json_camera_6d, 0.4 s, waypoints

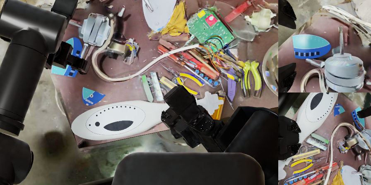R 81 47 1125, -34 -22 92, 73 -67 11, 0. L -203 -74 1182, 0 16 99, 95 31 -6, 82. Camera 1183, 0 -16 -99
{"right": {"position": [0.081, 0.047, 1.125], "rotation": [-0.592, -0.707, -0.388, 0.732, -0.673, 0.110], "gripper": 0.000}, "left": {"position": [-0.203, -0.074, 1.182], "rotation": [0.317, -0.936, 0.153, 0.948, 0.312, -0.056], "gripper": 0.082}}

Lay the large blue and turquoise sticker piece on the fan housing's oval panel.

{"right": {"position": [0.082, 0.048, 1.130], "rotation": [-0.593, -0.706, -0.387, 0.732, -0.673, 0.108], "gripper": 0.000}, "left": {"position": [-0.203, -0.070, 1.203], "rotation": [0.319, -0.935, 0.155, 0.948, 0.314, -0.054], "gripper": 0.082}}
